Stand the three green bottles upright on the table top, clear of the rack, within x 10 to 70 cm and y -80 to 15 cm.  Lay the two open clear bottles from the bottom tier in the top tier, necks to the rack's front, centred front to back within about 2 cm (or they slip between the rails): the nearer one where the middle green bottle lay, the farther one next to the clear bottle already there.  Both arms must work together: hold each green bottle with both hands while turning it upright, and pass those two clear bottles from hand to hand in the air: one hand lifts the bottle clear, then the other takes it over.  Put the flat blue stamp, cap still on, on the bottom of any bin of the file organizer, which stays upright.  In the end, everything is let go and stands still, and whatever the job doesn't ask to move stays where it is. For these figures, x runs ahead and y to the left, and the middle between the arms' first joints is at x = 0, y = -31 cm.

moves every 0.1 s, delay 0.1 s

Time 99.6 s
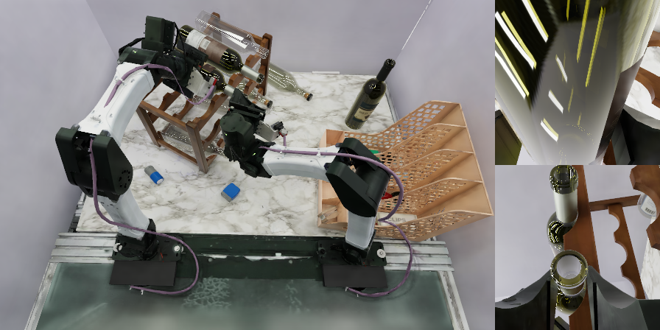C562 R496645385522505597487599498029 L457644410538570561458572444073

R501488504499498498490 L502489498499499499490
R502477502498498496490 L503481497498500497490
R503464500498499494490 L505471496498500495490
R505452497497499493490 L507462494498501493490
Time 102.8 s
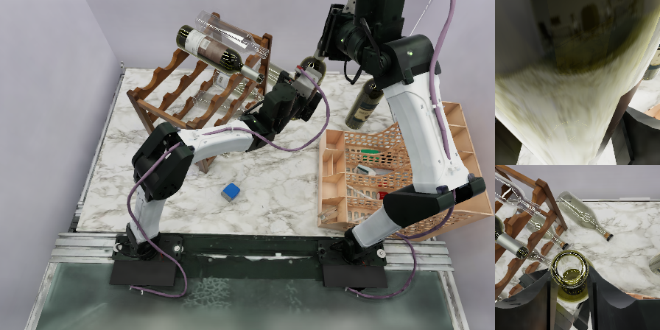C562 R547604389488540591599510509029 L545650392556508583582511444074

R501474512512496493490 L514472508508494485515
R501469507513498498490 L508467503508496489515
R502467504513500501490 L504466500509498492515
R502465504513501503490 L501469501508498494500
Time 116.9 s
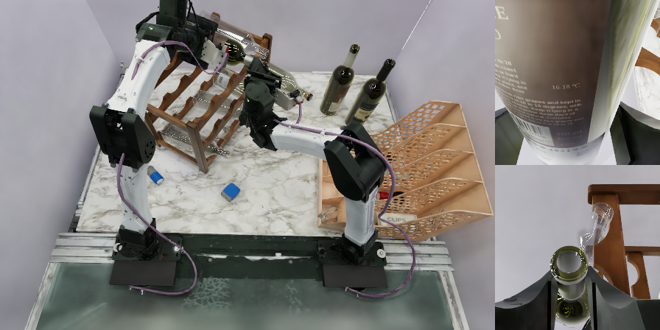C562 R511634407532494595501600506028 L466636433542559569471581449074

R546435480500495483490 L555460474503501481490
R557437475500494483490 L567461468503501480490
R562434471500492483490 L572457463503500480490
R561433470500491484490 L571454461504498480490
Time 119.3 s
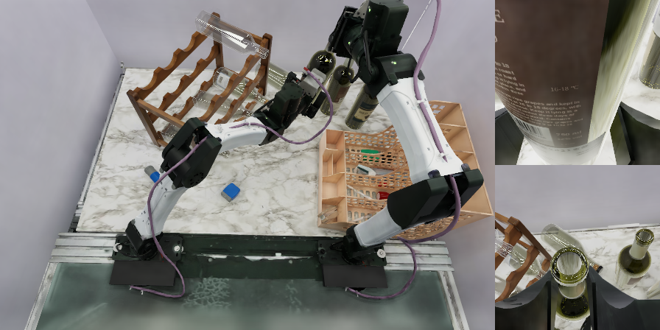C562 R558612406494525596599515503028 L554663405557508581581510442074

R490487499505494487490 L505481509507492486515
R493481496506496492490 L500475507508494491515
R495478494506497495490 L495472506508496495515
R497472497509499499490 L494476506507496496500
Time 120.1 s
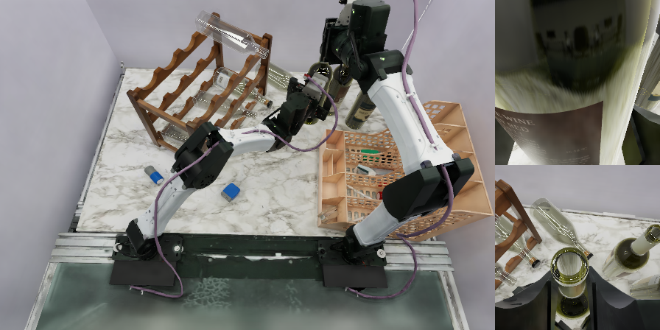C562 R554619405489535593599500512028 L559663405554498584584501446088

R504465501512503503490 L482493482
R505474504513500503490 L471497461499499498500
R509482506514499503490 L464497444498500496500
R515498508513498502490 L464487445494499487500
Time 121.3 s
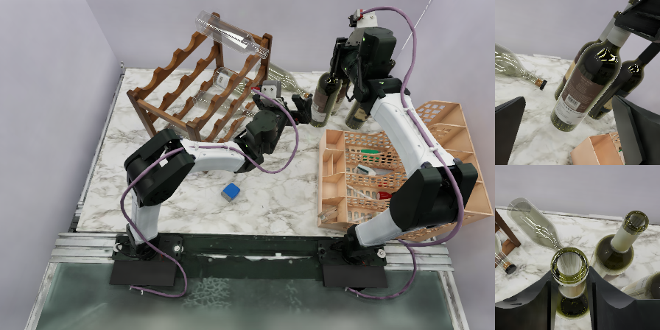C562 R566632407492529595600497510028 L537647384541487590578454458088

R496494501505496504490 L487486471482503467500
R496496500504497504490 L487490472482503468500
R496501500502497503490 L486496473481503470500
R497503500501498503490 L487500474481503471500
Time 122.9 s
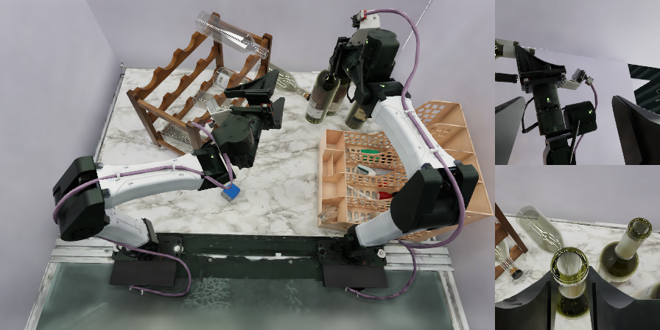C562 R565630408487524596599501513028 L517614363524490597471404497088

L506530494493504506500
L506529494494504507500
L506529494494504507500
L506525494495503507500
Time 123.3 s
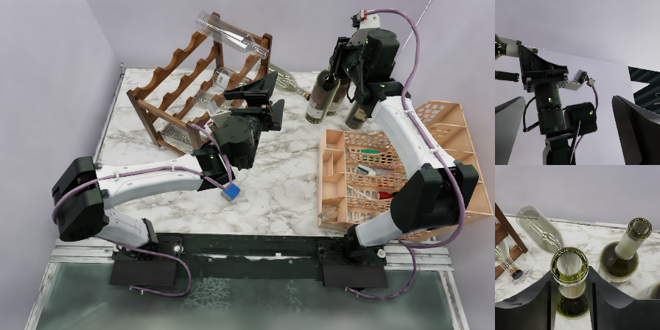C562 R565630408487524596599501513028 L517616362524492597470405500088

L505517496496503505500
L504508497498502503500
L502503499
hold
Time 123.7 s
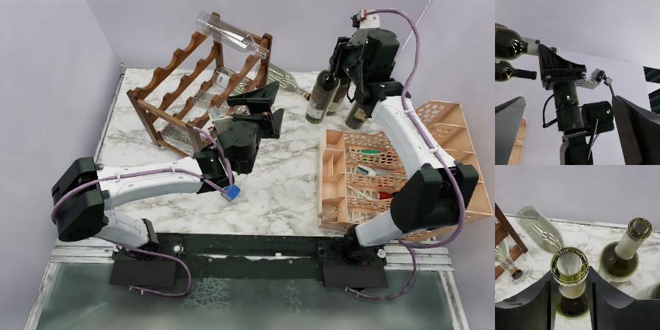C562 R565630408487524596599501513028 L518622361526498597475403504088

hold
hold
L500498500
hold
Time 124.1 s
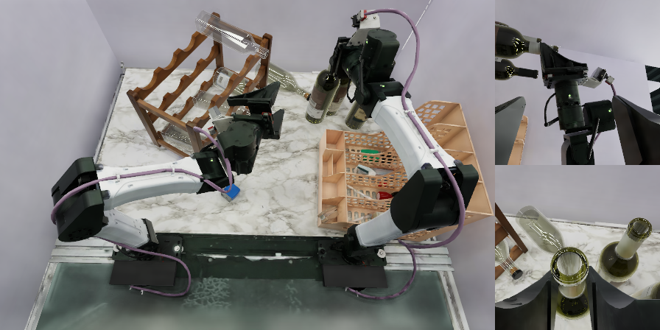C562 R565630408487524596599501513028 L518622361527498596476403505088

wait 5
R501503501501501500490
R502506502503501500490
R503512502
R504518502
R505519502
R507516503503502500490
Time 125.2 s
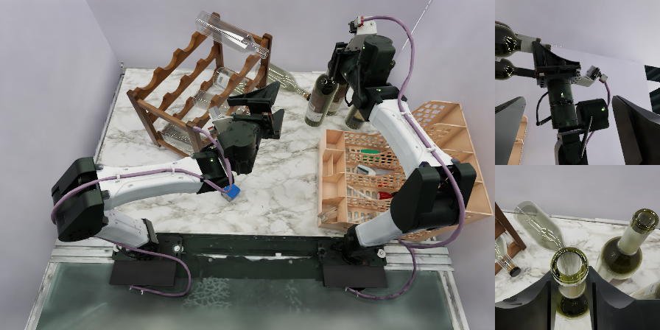C562 R565635408487525596599501513028 L518622361527498596475403504088

R507515502503502500490
R508515502502502500490
R507511501
R506506502
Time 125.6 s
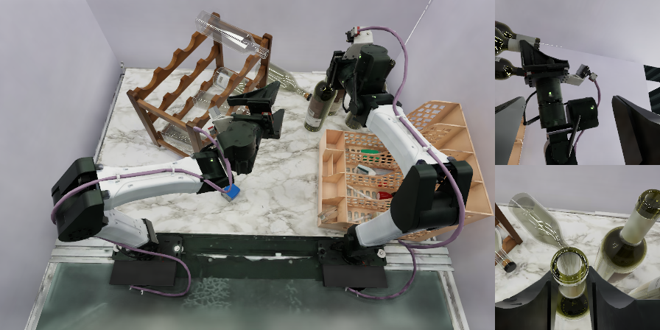C562 R566641407488527596599501512028 L518622361527497596475403504088

R505501502503501500540
R504501502502501500540
R504502501502501500540
R504516498496501499511
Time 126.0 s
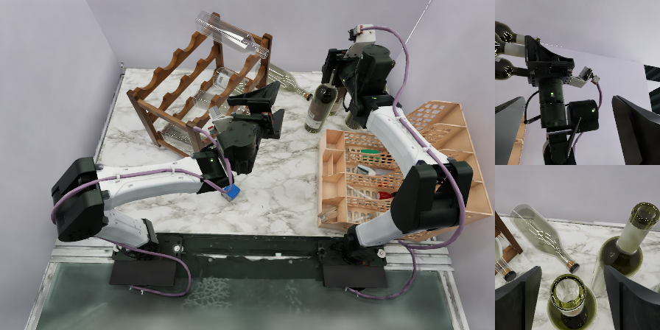C562 R566636409488519598599500512067 L518622361527497596475403504088

R504528497491501499507
R503532496490501498500
R502530496490500498500
R501527497491500499500
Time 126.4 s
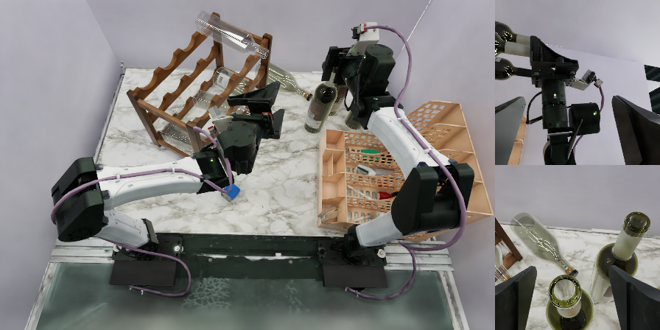C562 R567636409489517598599500511075 L518622361527497596475403504088

R501520498493500499500
R502511487495500499500
R503504476497500499500
R500498458498500503472
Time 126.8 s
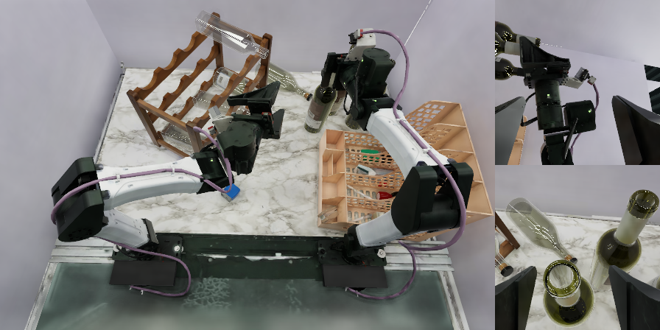C562 R567642407489524596599501511075 L518622361527497596475403504088

R498484446502501507472
R482485454505503517480
R468497467505505525500
R453516484502505532500
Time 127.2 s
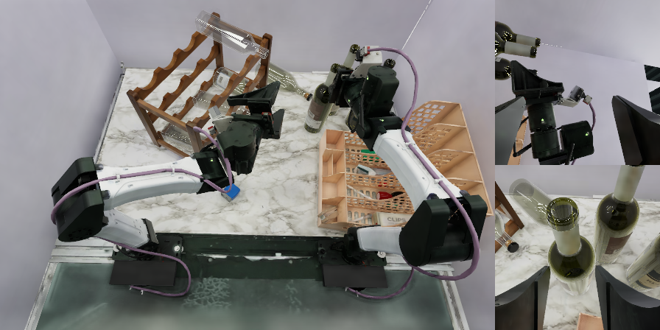C562 R568643393490526596599504509047 L518622361527497596475403504088

R448526493501506536500
R450520499503508538500
R451514503505510540500
R451511507505510541500
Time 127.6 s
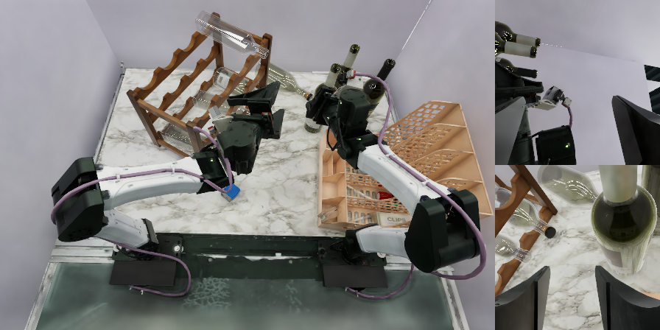C562 R552658387486528595594534503047 L518622361527497596475403504088

R452510508506511542500
R452511510505511543500
R452513511505511543500
R452514513505510544500
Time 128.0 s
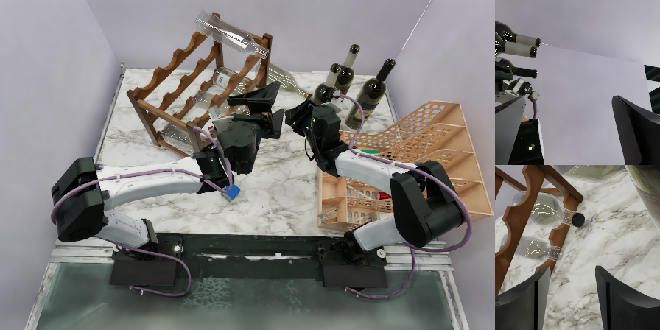C562 R537670388486527595578563494047 L518622361527497596475403504088

R453514514504510544500
R454515515504510545500
R453514516504510545500
R452509519504510544500
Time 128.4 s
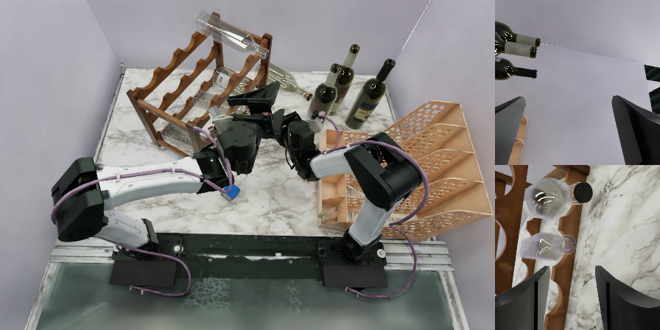C562 R525687390487528595553583483047 L518622361527497596475403504088

R451503521505509544500
R459493518506508539500
R467489515506507533500
R479483510506505524500
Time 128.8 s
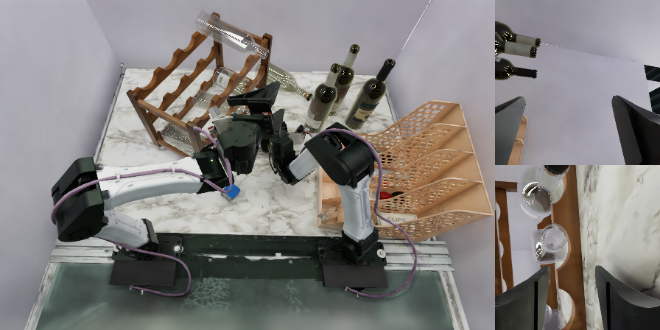C562 R514697394486526596526594478047 L518622361527497596475403504088

R485478508507503517500
R489478505506502511500
R490480504506501508500
R489483503505500506500
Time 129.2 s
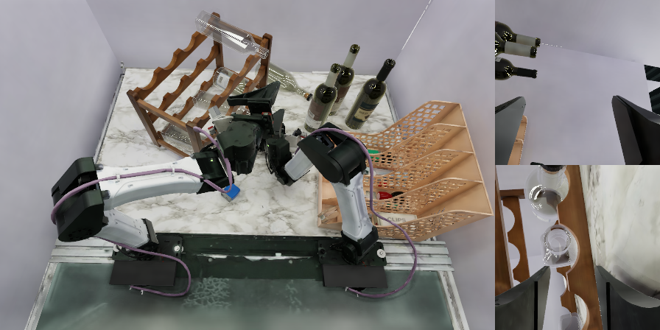C562 R511697396487523597510597479047 L518622361527497596475403504088

R489483503505500505500
R490486502504500504500
R494492501503500503500
R498498500
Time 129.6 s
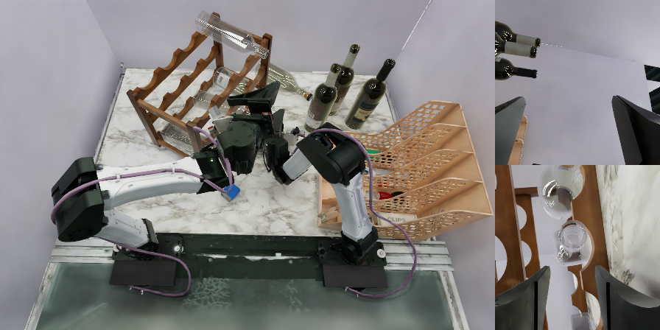C562 R509693397486518597506598483047 L518622361527497596475403504088

hold
R501502500
hold
hold
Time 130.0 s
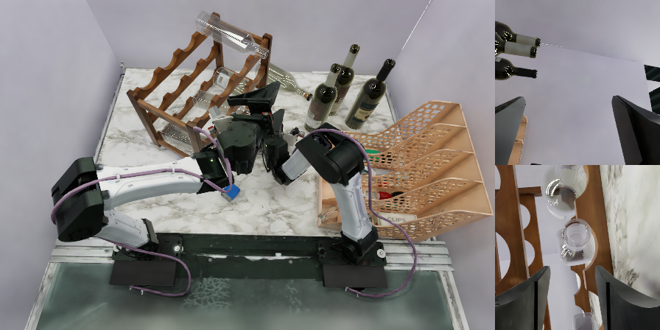C562 R509693397486517598504599484047 L518622361527497596475403504088

R500505509498501498500 L501498507500501499500
R501510517497502497500 L502496514
R501514527497503497500 L504494520500501498500
R503519530496504496500 L506493524500502497500
R507519532497505496500 L507497519499502498500
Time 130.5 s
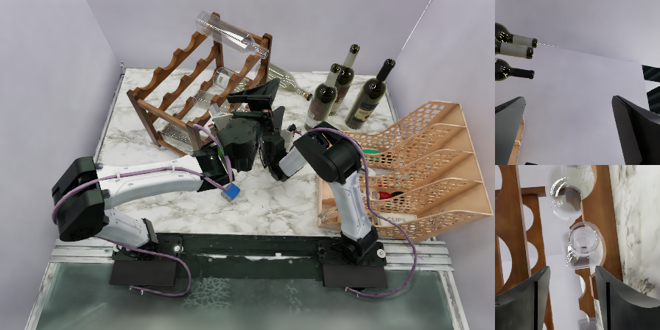C562 R506692401487515598503599485047 L518620363527496596474404504088

R508515531497505497500 L507502512499503499500
R507511520498503497500 L506503506499503500500
R507509511497502497500 L505502505
R507509504497501497500 L504503506
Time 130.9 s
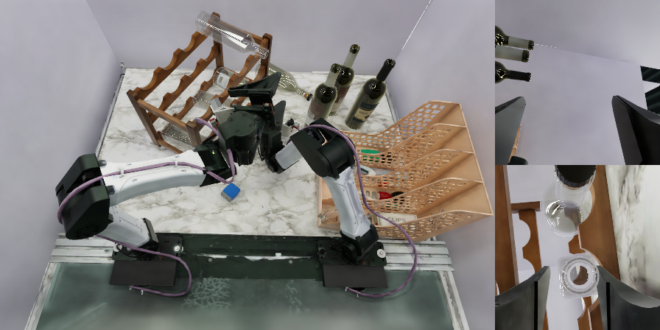C562 R506695409490515598502599485047 L519619366527496596473404504088

R506508503497501497500 L504502506
R506508503497501497500 L503503506
R506508503497501497500 L503502504
R506507503498501497460 L501502502
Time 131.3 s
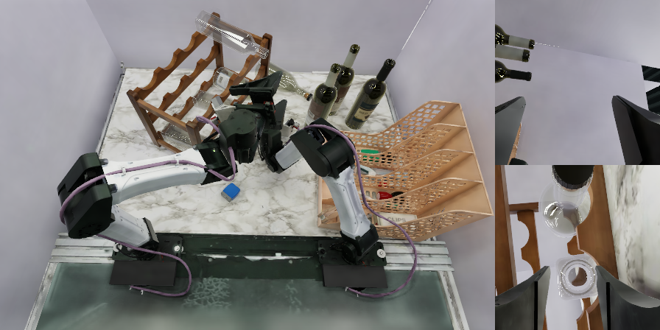C562 R506695409491515598503599485047 L520619367528496596474404504088

R505505502498501498460
R502503501499500499466
R501501501500500499472
R501501501500500499472
